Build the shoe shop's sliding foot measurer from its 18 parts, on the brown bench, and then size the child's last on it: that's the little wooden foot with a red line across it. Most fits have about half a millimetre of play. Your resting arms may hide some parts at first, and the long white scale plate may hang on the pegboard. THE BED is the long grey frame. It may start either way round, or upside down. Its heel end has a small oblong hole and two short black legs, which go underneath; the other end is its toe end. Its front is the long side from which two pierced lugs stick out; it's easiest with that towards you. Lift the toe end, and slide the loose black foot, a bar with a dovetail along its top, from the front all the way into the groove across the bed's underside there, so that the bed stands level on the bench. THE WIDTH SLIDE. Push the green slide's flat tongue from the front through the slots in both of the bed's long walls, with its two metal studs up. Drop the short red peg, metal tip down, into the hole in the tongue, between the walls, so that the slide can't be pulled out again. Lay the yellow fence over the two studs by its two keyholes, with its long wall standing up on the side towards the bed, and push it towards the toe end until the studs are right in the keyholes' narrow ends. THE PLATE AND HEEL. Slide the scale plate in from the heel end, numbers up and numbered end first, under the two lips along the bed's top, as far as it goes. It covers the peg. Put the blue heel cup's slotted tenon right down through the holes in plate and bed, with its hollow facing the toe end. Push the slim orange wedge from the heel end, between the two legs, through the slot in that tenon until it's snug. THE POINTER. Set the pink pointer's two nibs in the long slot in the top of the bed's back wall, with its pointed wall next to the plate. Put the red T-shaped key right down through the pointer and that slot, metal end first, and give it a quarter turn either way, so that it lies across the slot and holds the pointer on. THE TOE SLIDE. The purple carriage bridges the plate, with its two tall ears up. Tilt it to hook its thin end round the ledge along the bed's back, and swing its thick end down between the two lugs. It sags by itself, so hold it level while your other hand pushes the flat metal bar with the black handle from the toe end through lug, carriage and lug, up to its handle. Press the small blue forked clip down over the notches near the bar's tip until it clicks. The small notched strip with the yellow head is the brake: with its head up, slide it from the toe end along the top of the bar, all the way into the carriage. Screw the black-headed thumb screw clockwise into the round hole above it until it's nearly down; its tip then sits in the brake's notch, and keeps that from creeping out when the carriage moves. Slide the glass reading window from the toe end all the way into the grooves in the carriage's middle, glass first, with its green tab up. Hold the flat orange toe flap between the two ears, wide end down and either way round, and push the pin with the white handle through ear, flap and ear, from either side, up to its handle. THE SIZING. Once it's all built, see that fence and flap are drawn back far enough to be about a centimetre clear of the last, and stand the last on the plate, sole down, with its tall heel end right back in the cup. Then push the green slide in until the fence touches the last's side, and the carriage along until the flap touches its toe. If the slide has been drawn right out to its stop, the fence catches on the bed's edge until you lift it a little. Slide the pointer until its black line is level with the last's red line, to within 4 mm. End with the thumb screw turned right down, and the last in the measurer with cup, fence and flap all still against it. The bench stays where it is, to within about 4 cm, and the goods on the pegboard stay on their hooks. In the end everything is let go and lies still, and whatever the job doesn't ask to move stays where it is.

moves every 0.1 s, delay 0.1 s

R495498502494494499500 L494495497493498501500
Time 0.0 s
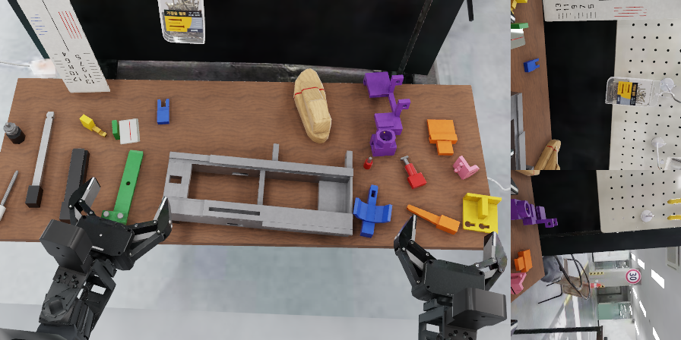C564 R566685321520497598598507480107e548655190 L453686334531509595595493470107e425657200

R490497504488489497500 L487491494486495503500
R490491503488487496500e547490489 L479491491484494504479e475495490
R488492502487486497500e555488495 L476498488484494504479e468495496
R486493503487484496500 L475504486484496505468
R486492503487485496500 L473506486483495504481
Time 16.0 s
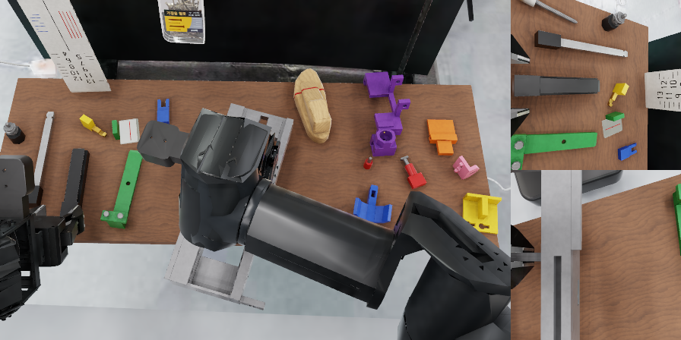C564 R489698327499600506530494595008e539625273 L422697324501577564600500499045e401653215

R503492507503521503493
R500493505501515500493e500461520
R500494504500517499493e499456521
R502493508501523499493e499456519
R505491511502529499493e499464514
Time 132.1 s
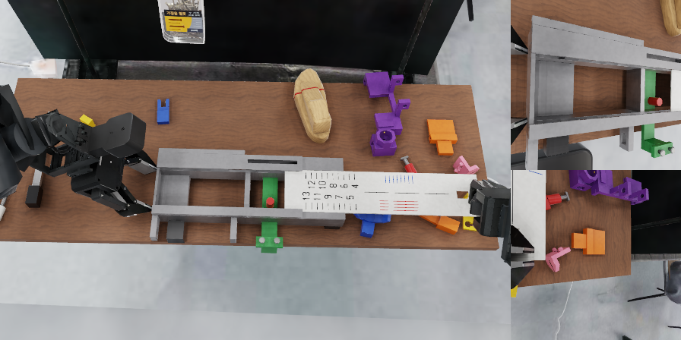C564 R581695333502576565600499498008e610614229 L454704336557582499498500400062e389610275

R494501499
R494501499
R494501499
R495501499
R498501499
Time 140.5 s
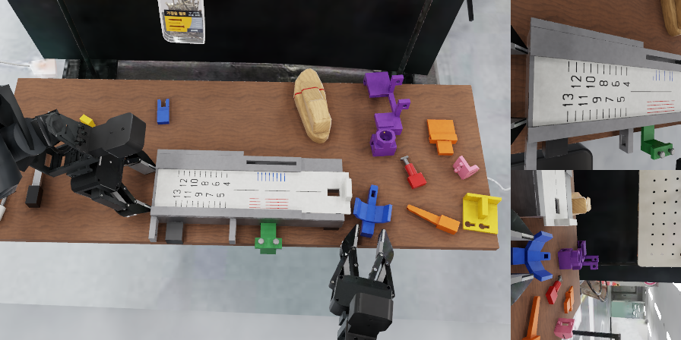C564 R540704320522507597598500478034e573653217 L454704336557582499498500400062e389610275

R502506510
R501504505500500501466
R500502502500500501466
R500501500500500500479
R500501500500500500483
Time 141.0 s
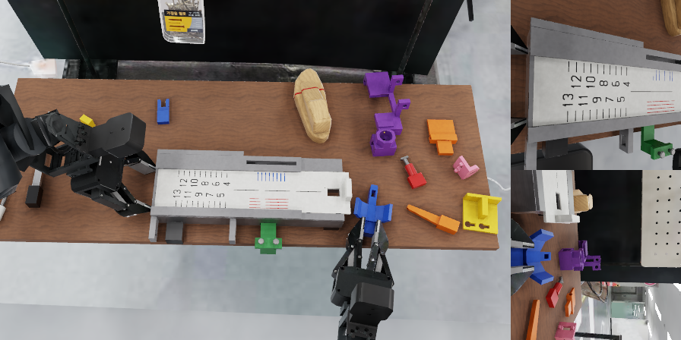C564 R540705323521507597598500479018e571653219 L454704336557582499498500400062e389610275

R500501500500500500483
R500501500499500500483
R503493499
R507486499
R506491498
R503499498
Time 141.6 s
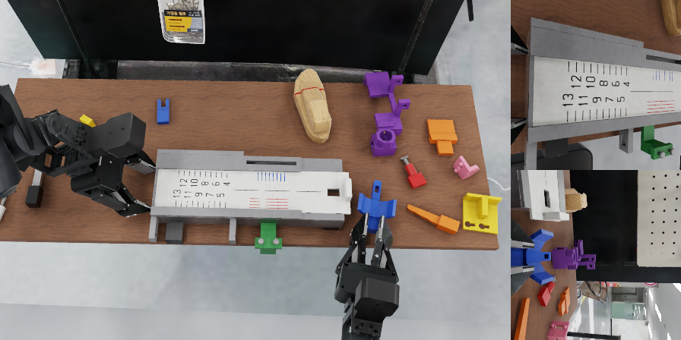C564 R542702323521507597598500479018e574652219 L454704336557582499498500400062e389610275

R501502498
R501502498
R501502498
R501502498
R501502498
R500502498
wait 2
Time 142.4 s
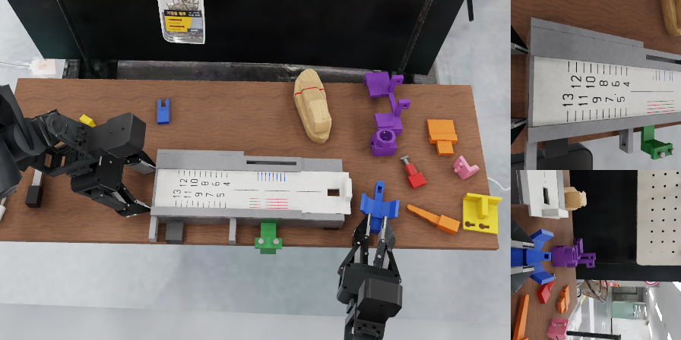C564 R542702323521508597598500479018e576651218 L454704336557582499498500400062e389610275

hold
R500477500
R500453500
R490445507502495499490
R479451513501491498490
R473463517501490497490
R471472517501489497490
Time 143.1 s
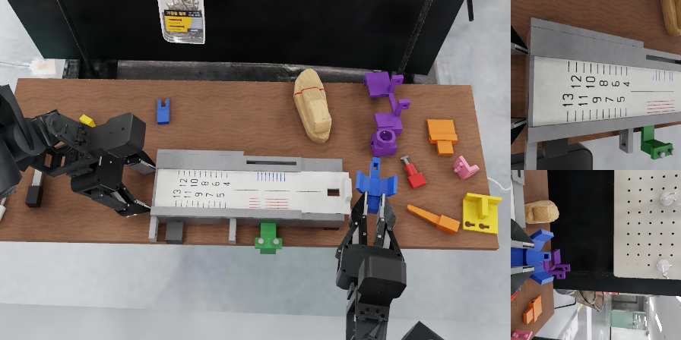C564 R537683326515508599599498485018e586645219 L454704336557582499498500400062e389610275

R470480516500488497490e500498511
R480484512501492498490e499499506
R480486511501493498490
R471486512500489496490
R467482514501488496490
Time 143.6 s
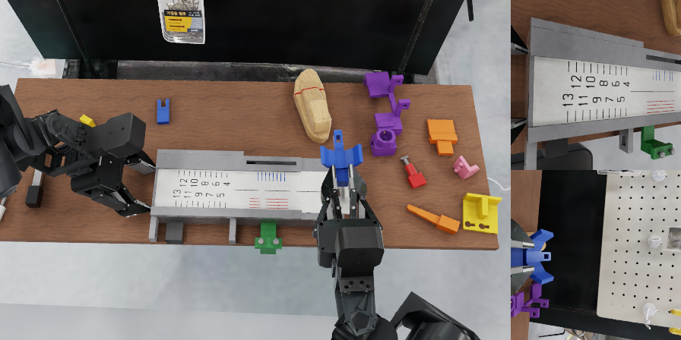C564 R524675333498509600600492503018e587644224 L454704336557582499498500400062e389610275

R467482514501487496490
R465484513500486495490
R470485511500489496490
R469485509500488495490
R465487508499485494490
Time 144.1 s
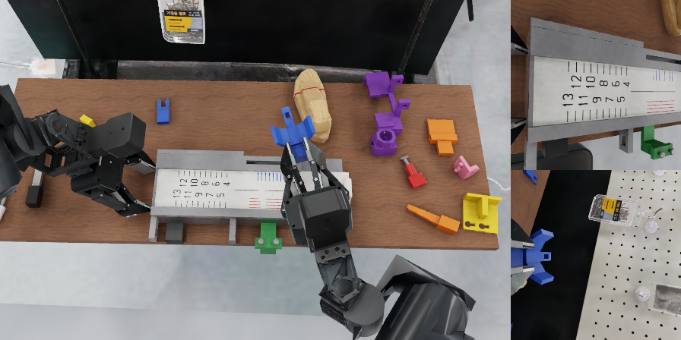C564 R508670339476512596595483525018e586641233 L454704336557582499498500400062e389610275

R473488508500489496490
R473488507500489495490e494497515
R466492505499485492490
R477489505500490495490
R480491504500490494490
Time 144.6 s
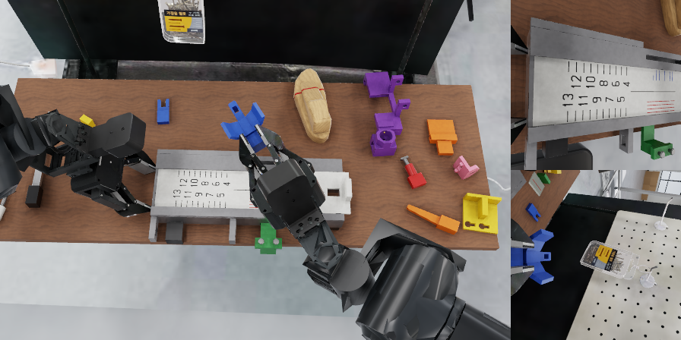C564 R494667342457519588585475547018e584639242 L454704336557582499498500400062e389610275

R473496501498486491490
R471494501498484490490
R473494501498484490490
R479497501497485489490
R482498500497486488490
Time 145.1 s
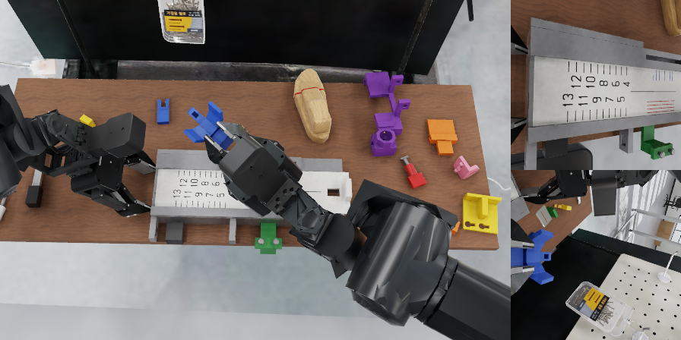C564 R481667341440533573564466569018e583633252 L454704336557582499498500400062e389610275

R487500499497487487490
R490501498497487487490
R494502499496487487490
R497502499496488486490
R503502500496489485490
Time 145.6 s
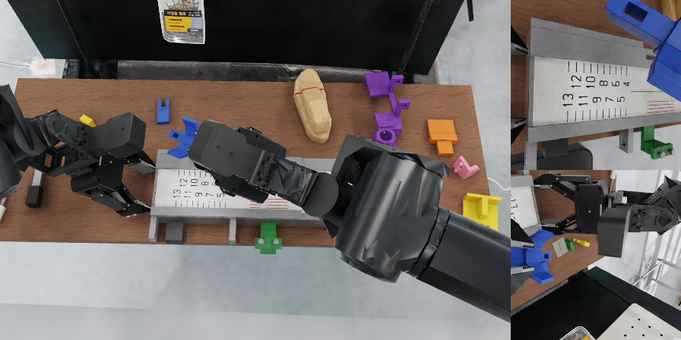C564 R476670339434554552537462585018e580624262 L454704336557582499498500400062e389610275

R506503499496490485490
R513503501496491484490e495480515
R516503500495492484490
R521502501494493484490
R524502501494494483490
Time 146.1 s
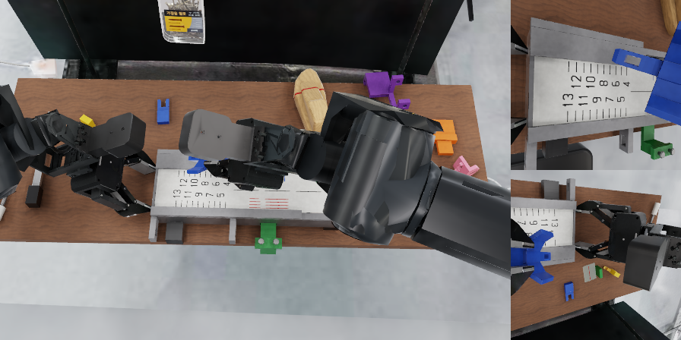C564 R482674336445577533511467594018e578614270 L454704336557582499498500400062e389610275

R528499503495496482490
R530498502495496482490
R534496503494497483490
R536495503494499483490
R523495505497500489490
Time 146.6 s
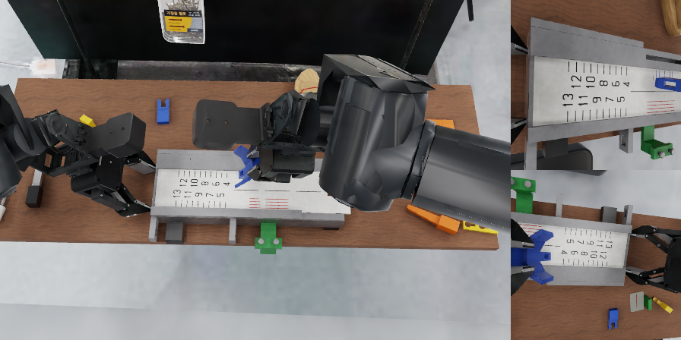C564 R498676334470594517496481598018e576602276 L454704336557582499498500400062e389610275

R522493504498501490490
R532494500495502486490
R526493502497502489490
R525493503497503490490
R528495500496504489490
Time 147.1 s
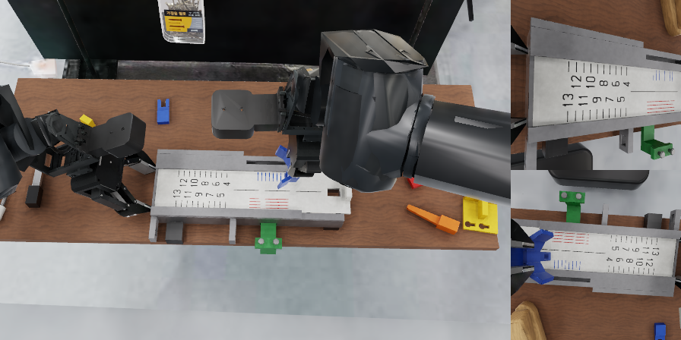C564 R512674333489599509496491599018e574593279 L454704336557582499498500400062e389610275

R526495502497504489490
R515496501498502494490
R509503502499501496490
R509508501499502496490
R508510500499502497490
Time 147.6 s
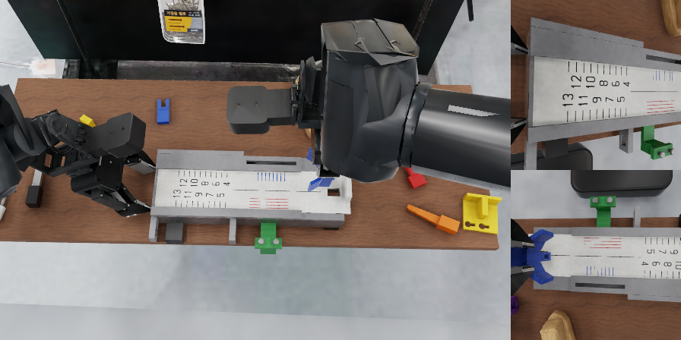C564 R521674333502600504500496600018e572590280 L454704336557582499498500400062e389610275

R506509499
R506508499499501498490
R506507499
R505507499499501497490
R505507499
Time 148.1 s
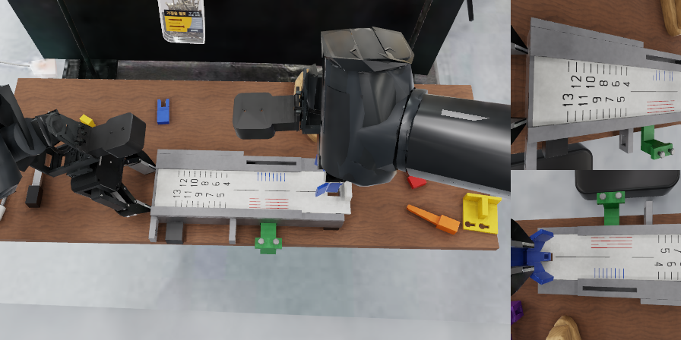C564 R524678332505600502502498600018e572591281 L454704336557582499498500400062e389610275

R503506499
R503503500
R502501501
R502501501
hold
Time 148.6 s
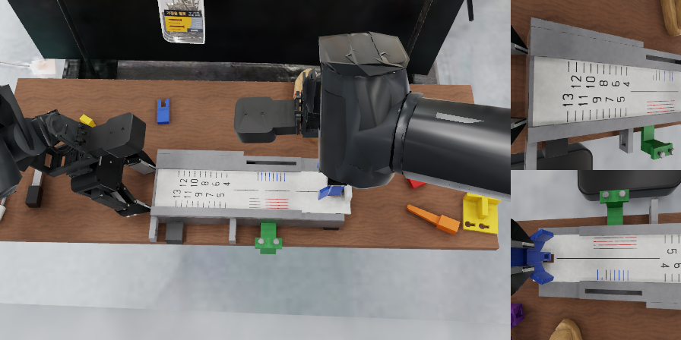C564 R524679332507600501502499600018e571592281 L454704336557582499498500400062e389610275

hold
hold
R501501501
R500501502
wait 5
R500500499
R500501499
R500502499
R500504500
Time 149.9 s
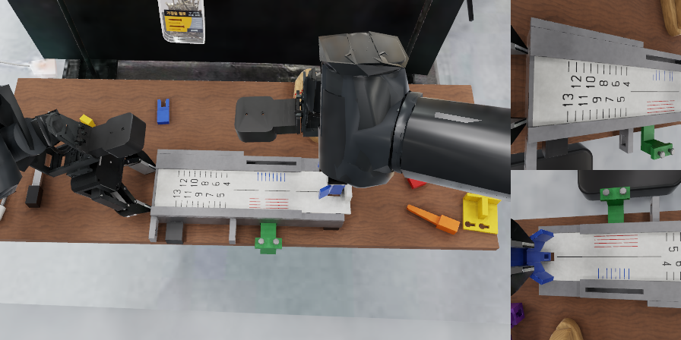C564 R525680333507600501503499600018e570592281 L454704336557582499498500400062e389610275

R500506500
R500507500
R500507500
R500504500
hold
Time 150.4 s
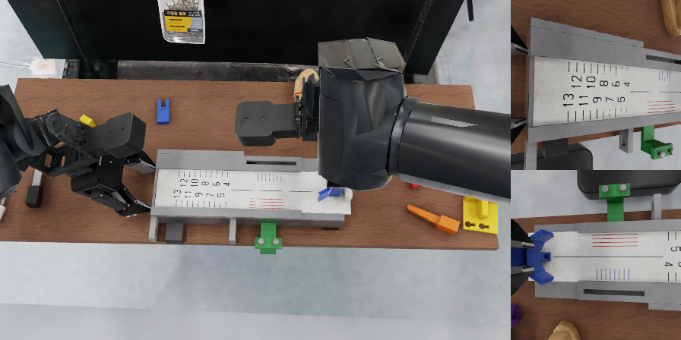C564 R524682333507600501502498600018e570594281 L454704336557582499498500400062e389610275

hold
hold
R500505500
R500510500
R501512499
R501511499
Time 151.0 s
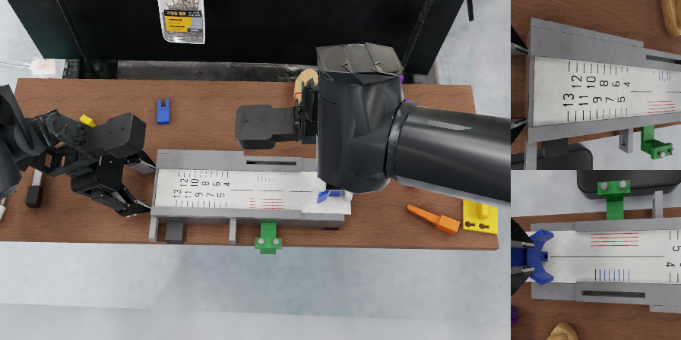C564 R524685333507600502502498600018e570595281 L454704336557582499498500400062e389610275

R501508500
R500507500
R500507499
R501506499
R501505500
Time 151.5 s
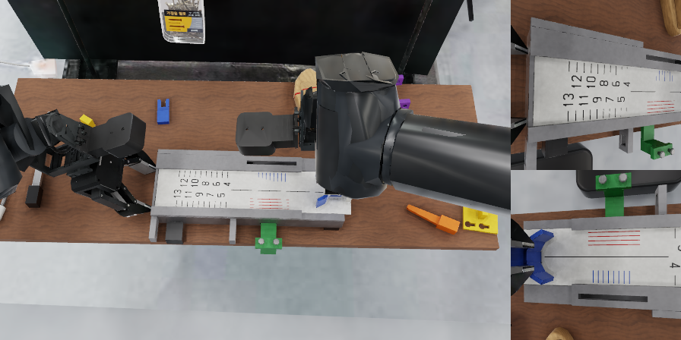C564 R525689333507600502502498600018e569597281 L454704336557582499498500400062e389610275

R500506500
R500504499
hold
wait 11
R500501499500500501514
R500501499500500501513
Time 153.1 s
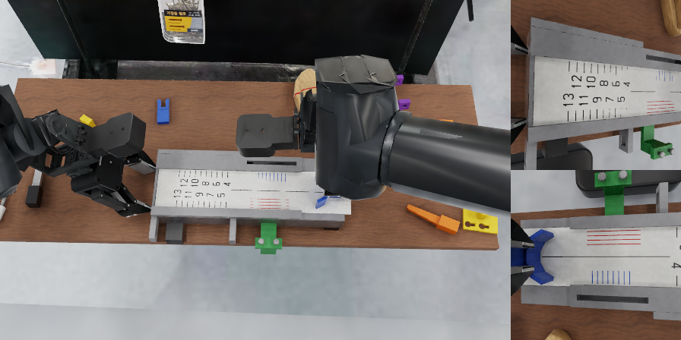C564 R525690333507600501503498600018e568598280 L454704336557582499498500400062e389610275

R500501499499500500511
hold
hold
hold
hold
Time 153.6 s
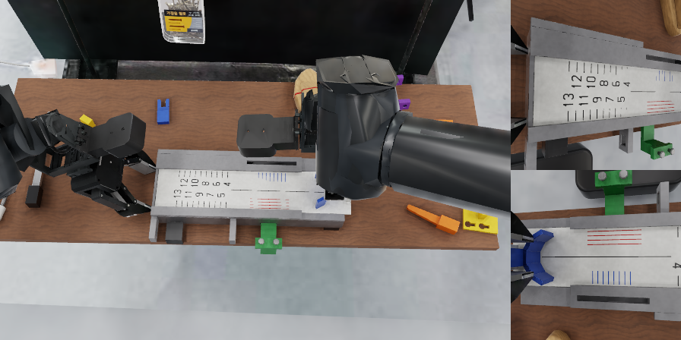C564 R525690333507600501503499600030e569598280 L454704336557582499498500400062e389610275

R500484500
R501468500
R506472503505507503500
R510484504508514506500
R515496498507517508500
R517501496507517508500
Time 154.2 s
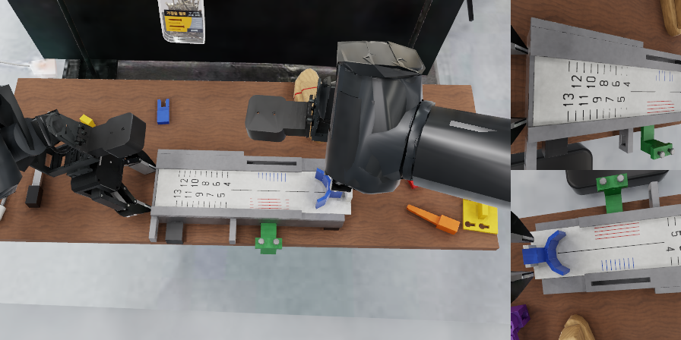C564 R527681333503600507515492599030e575597278 L454704336557582499498500400062e389610275

R520503494506517508500
R521504493506517508500
R524505494506517508500
R525507493506517508500
R528508493506518508500
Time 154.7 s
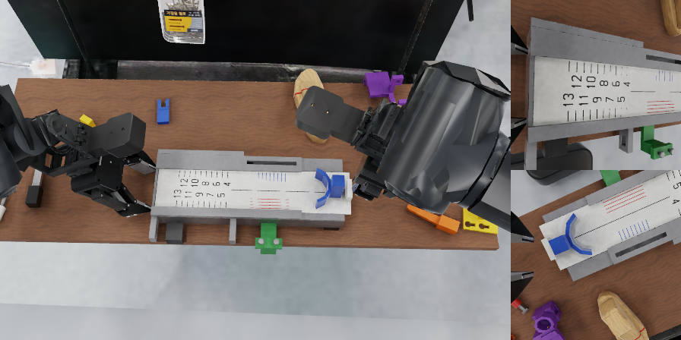C564 R537682331494597522545483588030e587609266 L454704336557582499498500400062e389610275

R528508492506518508500e523522467
R530509491506518507500e522518467
R532507494507518507500
R531508493506517507500
R531509492506517507500
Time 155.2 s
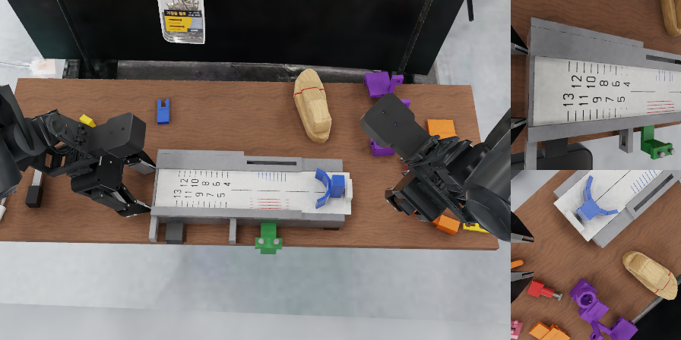C564 R550684329491592538572480567030e597620250 L454704336557582499498500400062e389610275

R531509492506517507500
R532510491506517507500e519502464
R533510492506518506500e518498465
R536510492506518505500
R532510492506517506500
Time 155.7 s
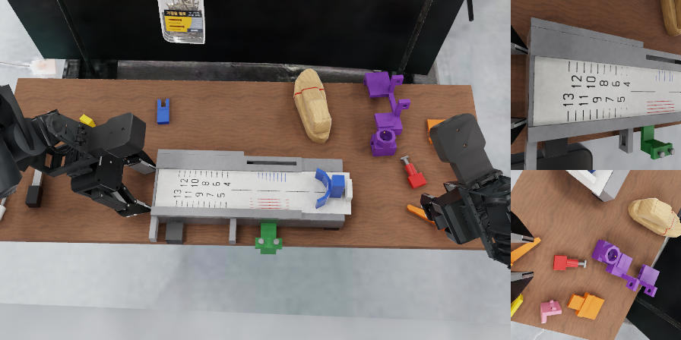C564 R564687327493585553591483539030e604624232 L454704336557582499498500400062e389610275

R531511491506517506500
R529510492506517506500
R527511491505516506500
R517508493502509503500
R516508495502509503500
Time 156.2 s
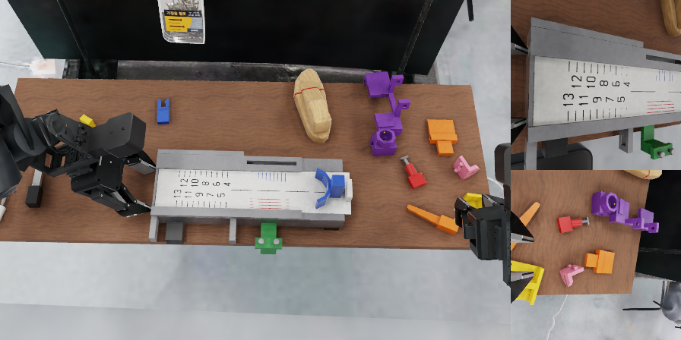C564 R576691324500577564599491510030e606626217 L454704336557582499498500400062e389610275

R516504499505511504500
R516508496504511504500
R511509497502509503500
R509507500502507502500
R507505502502505502500
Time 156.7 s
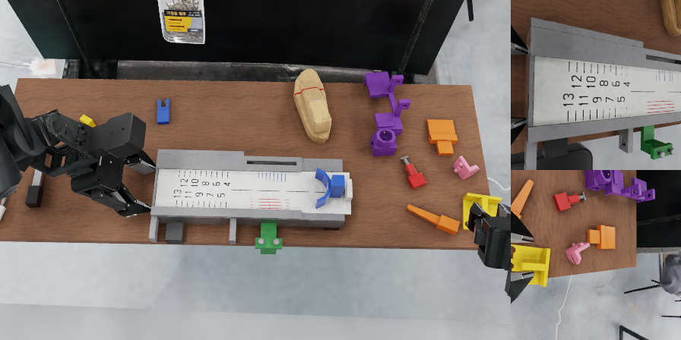C564 R582694324507573568600497493030e605628211 L454704336557582499498500400062e389610275

R508505502502505502500
R507505502502505502500
R506505501502505501500
R505503501501503500500
R503501500
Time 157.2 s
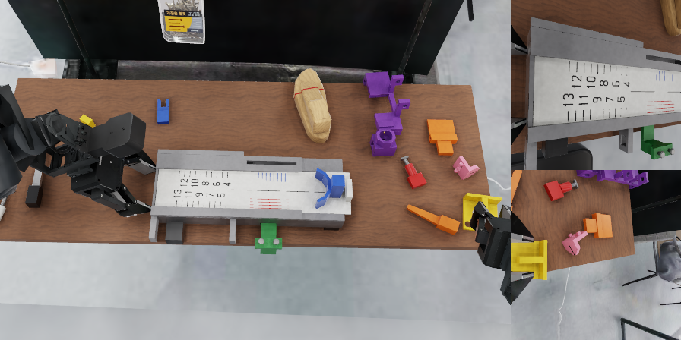C564 R585696324510571570599501485030e602631210 L454704336557582499498500400062e389610275

R503499501
R502499501
R502499501
R502499501
R503499501
R503499501
R502498501
R502498501
R501498501
hold
R501499501
R501498501
R502506507
R503515513
R502517514
R501513513
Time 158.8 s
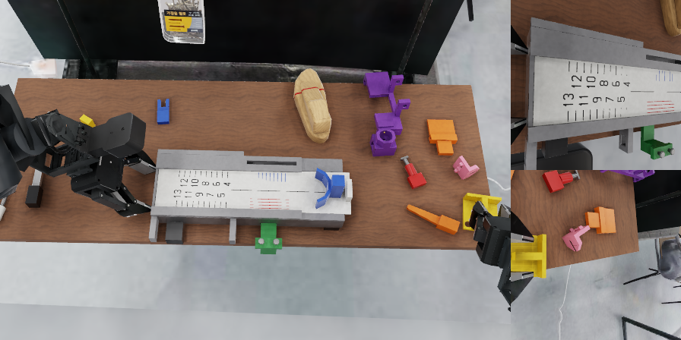C564 R586701327510571570599500485030e601633212 L454704336557582499498500400062e389610275

R501506509
R501505507
R501506507
R500505505
R500501503501500500470
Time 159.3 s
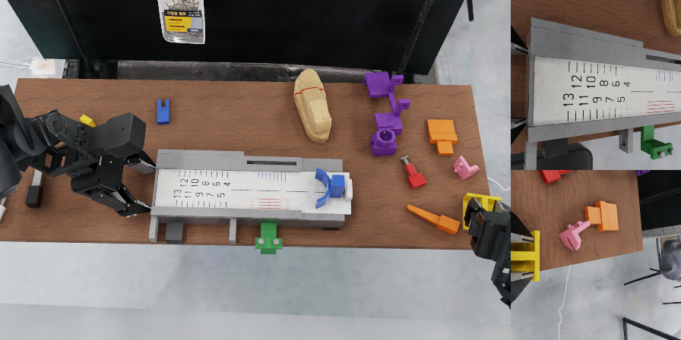C564 R586706330510571570599500485030e598636215 L454704336557582499498500400062e389610275

R501499501500500500470
R501500500500500500482
R501500500500500500492
R501500500500500500492
R501500500500500500492
R501493500
R501485500
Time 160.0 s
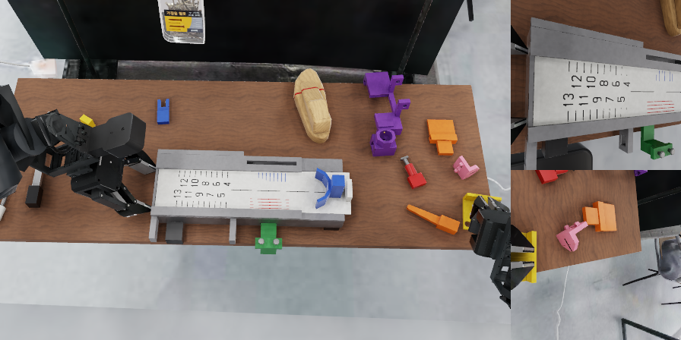C564 R586706331510570570599501485009e598636215 L454704336557582499498500400062e389610275

R502487501
R503494500
R502499499
R502499500
R502498500
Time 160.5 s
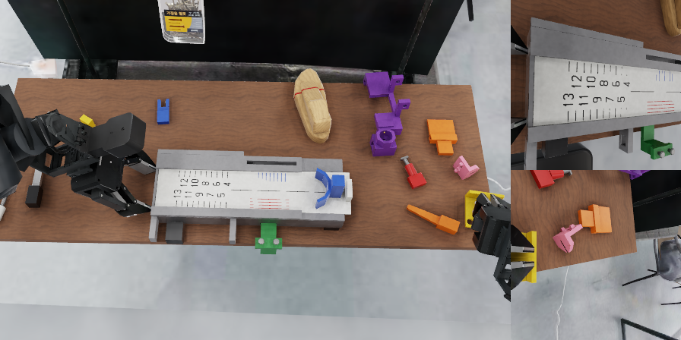C564 R586703331510570570599501485009e599635215 L454704336557582499498500400062e389610275

R502498500
R502499500
R502499500
R502499500
R502499500
R502499500
R501499501
R501499500
hold
R496481494500499500492
R491463487500498500492
R481467489501497499492
R472482491
R464488492501498501492
R473492495
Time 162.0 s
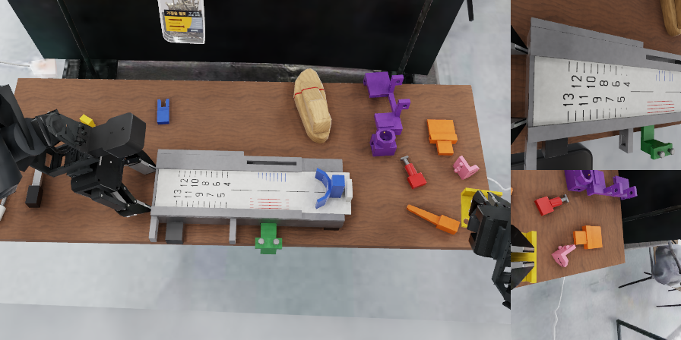C564 R578690327509570571599500487009e602632212 L454704336557582499498500400062e389610275

R472495495
R467495494500499500492
R459491496
R472493498500498501492
R471493499
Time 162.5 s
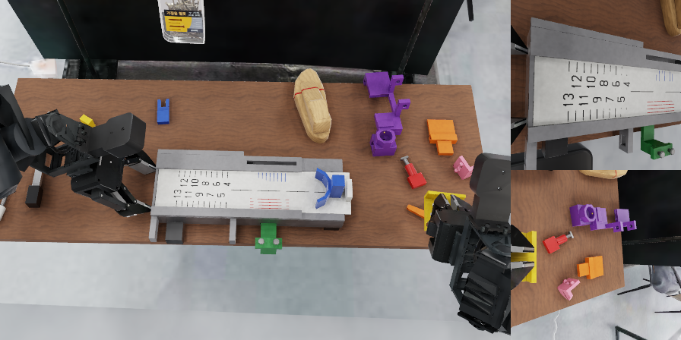C564 R563687324508570571599500489009e597637213 L454704336557582499498500400062e389610275

R467493497501498500492
R458492496501497502492
R472495498
R472495499
R467495497501499500492
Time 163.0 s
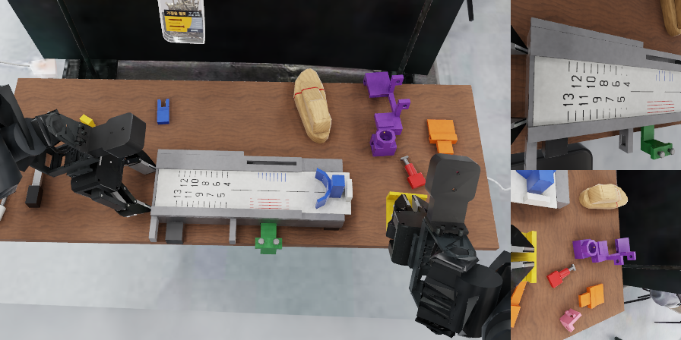C564 R549685323506570572600501491009e592641215 L454704336557582499498500400062e389610275

R458494496
R470495498
R470495499501498501492
R467496498
R459496496501498501492
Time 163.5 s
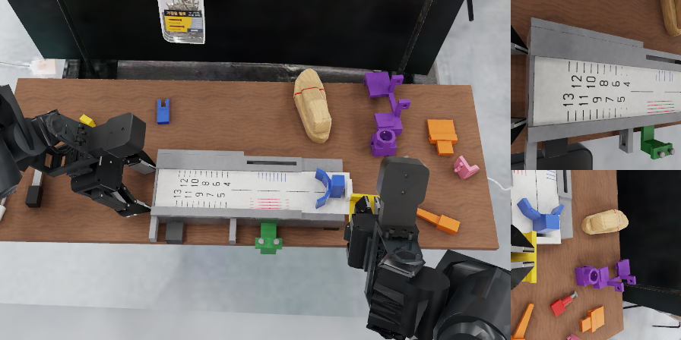C564 R535684322506569572600500492009e584647219 L454704336557582499498500400062e389610275

R470496498
R471498498501498501492
R467499498
R462501496500498501492
R471500498
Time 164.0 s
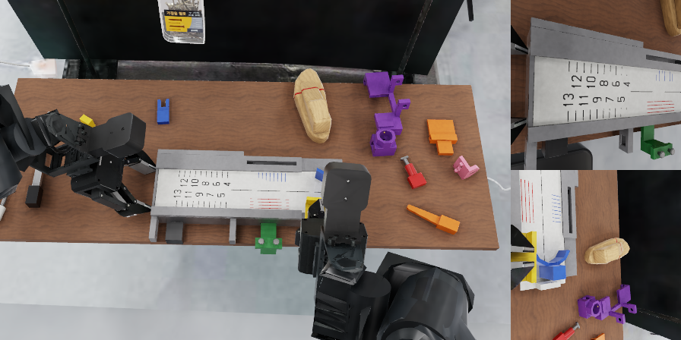C564 R518683320504568573600501494009e574651222 L454704336557582499498500400062e389610275

R479504498
R482507499501499500492
R483508498
R486506499
R488504500
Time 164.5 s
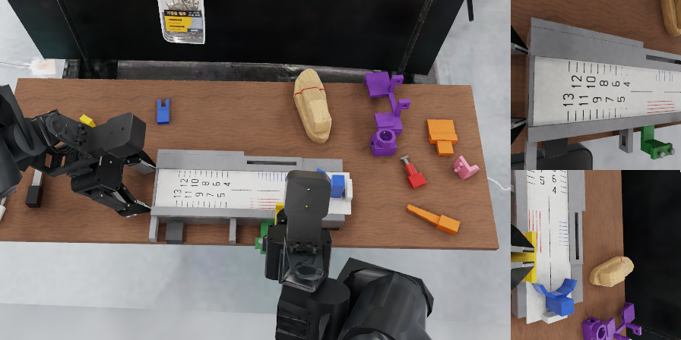C564 R509686320503568573600501495009e568654223 L454704336557582499498500400062e389610275

R490503500500499501492
R491503500
R493503500
R492503500
R492502500501499500492
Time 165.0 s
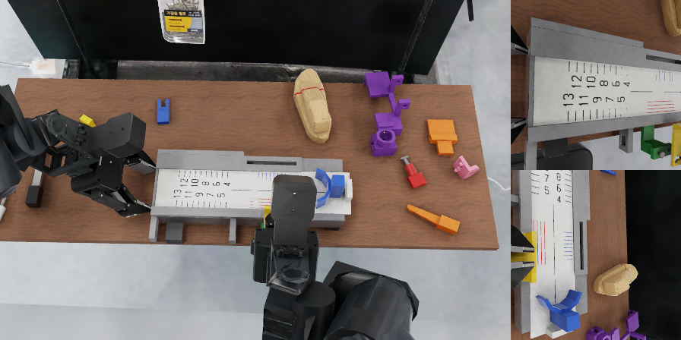C564 R505689319502568573600502496009e565654223 L454704336557582499498500400062e389610275

R494501501
R497500501
R498498501
R498498501
R498498501
R498498501
R498498501
hold
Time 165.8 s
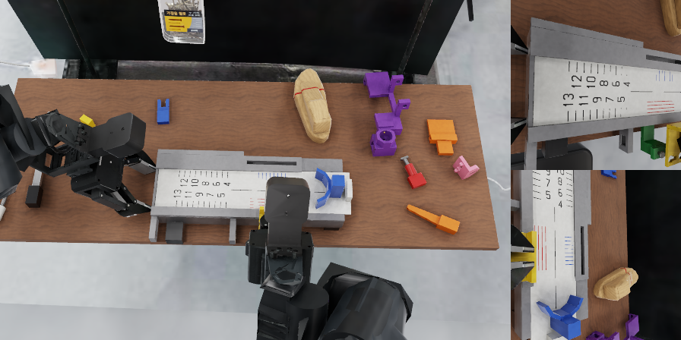C564 R504689319501568574600502497009e564655223 L454704336557582499498500400062e389610275

hold
hold
R500501500499499499492
R499503500
R499502501
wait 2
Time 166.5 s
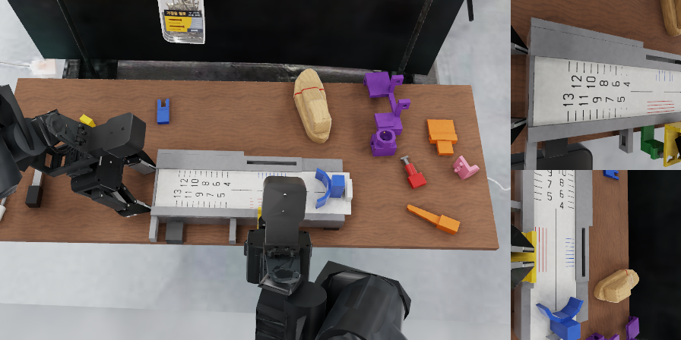C564 R503690319501568573600501498009e564655224 L454704336557582499498500400062e389610275

hold
R500501501
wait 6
R500500501
hold
hold
hold
hold
R500500499
R501500499
R501501499
R500503499
R501505499
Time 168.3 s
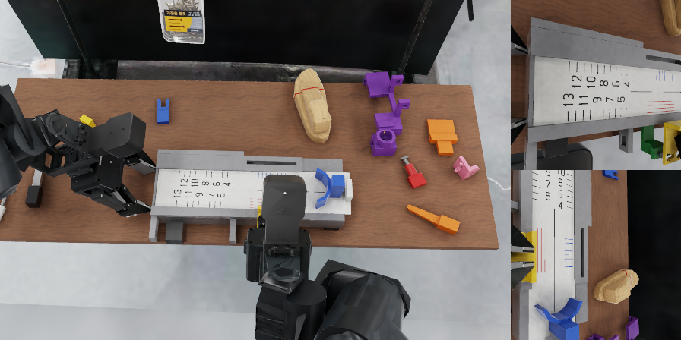C564 R503690320501568573600501498009e564655224 L454704336557582499498500400062e389610275

R501507498e505498502
R501508498e506498503
R502508499
R501505499
R501502499
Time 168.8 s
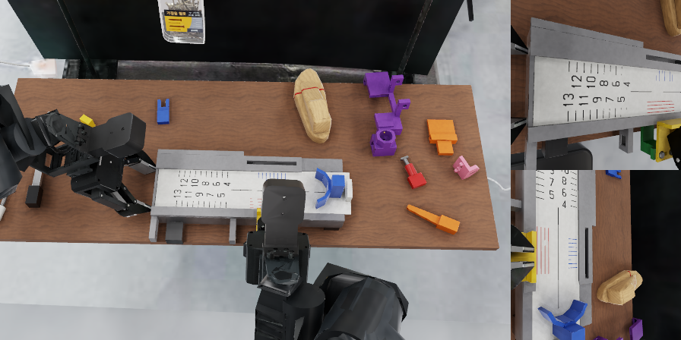C564 R503692320501568573600501498009e565654225 L454704336557582499498500400062e389610275

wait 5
R499501500
R497501500499500500492
R496501500
R494500500
R493500499
R493500499
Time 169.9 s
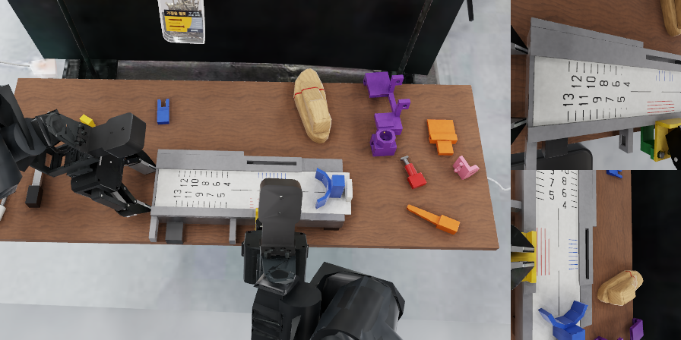C564 R502693320502568573600501497009e564654225 L454704336557582499498500400062e389610275

R495500499e501499505
R496500499e502498505
hold
hold
hold
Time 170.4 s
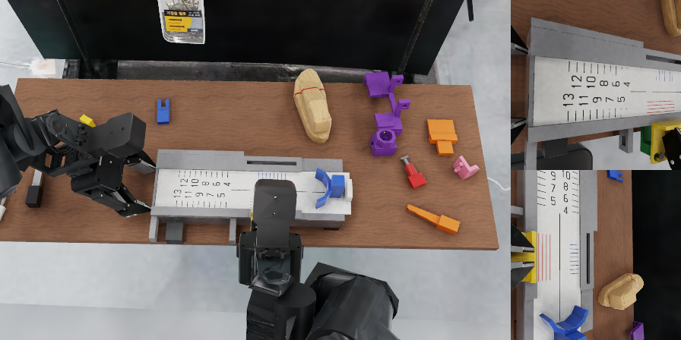C564 R501693320501568573600501498009e564654226 L454704336557582499498500400062e389610275

hold
R500500501499500501516
R500500501499500501516
R500500501500500500513
hold
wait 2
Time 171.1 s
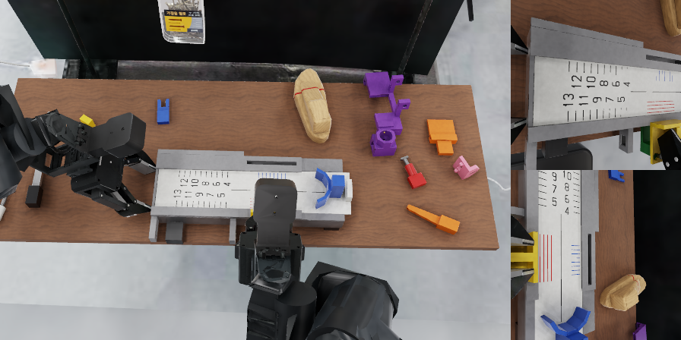C564 R501693319501569572600501498023e565654226 L454704336557582499498500400062e389610275

hold
R500485492
R501472484
R509474486496502502500
R517483490491504502500
R528492501489506502518
R533499508489507503518
